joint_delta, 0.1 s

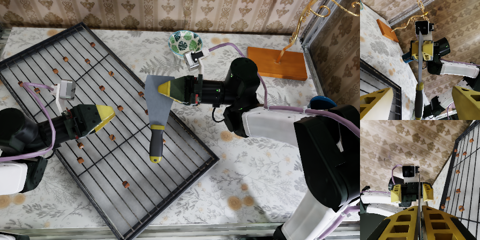R joints 19 106 52 55 -66 63, 346 -12 217, 6 100 0, 46 -3 -89, 2. L joints -13 86 20 73 58 -69, 288 109 206, 37 -93 5, -42 -11 90, 65. Camera -11 -5 727, 47 -8 -88, -3 -100 7

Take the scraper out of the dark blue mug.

R500500500500500500498 L454588578521513500501
